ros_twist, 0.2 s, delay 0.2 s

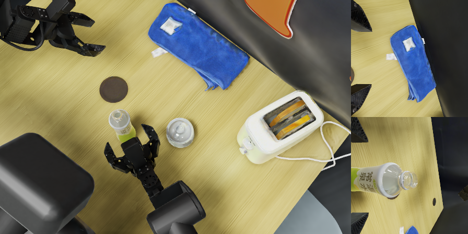R 290 92 142, 29 82 -50, 94 -33 0, 108. L 434 319 246, 63 -29 -72, -42 -91 0, 87. Camera 161 -218 1197, 23 21 -95, 66 -75 0

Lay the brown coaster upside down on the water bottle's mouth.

right_twist: {linear: {x: -0.010, y: -0.032, z: 0.016}, angular: {x: 0.00, y: 0.00, z: 0.00}}
right_gripper: {position: 0.108}
left_twist: {linear: {x: -0.025, y: -0.030, z: -0.132}, angular: {x: 0.20, y: 0.39, z: -0.03}}
left_gripper: {position: 0.108}
